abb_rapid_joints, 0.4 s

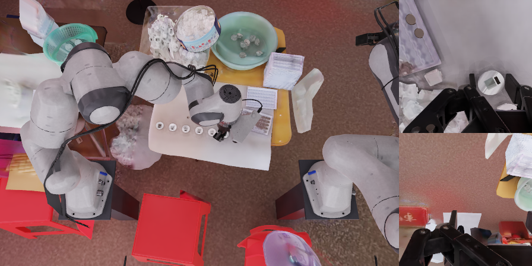R joints -3 -62 -8 -160 -2 127 -10, 352 -524 396, 48 2 -88, -3 100 1, 87. L joints -56 30 -14 -120 13 150 -133, 186 -75 17, -2 -1 -100, -79 61 1, 43. Camera -265 11 1217, 36 2 -93, 0 -100 -2
T_ROB_R: MoveAbsJ [-3.3,-62.4,-7.5,-160.0,-2.3,126.7,-10.0], vmax, fine, tool0;
T_ROB_R: g_MoveTo 87.1;
T_ROB_L: MoveAbsJ [-55.7,30.3,-14.5,-120.1,13.4,149.9,-133.5], vmax, fine, tool0;
T_ROB_L: g_MoveTo 43.3;

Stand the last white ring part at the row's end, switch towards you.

T_ROB_L: MoveAbsJ [-55.0,27.7,-15.4,-120.3,12.3,147.5,-132.7], vmax, fine, tool0;
T_ROB_L: g_MoveTo 43.0;
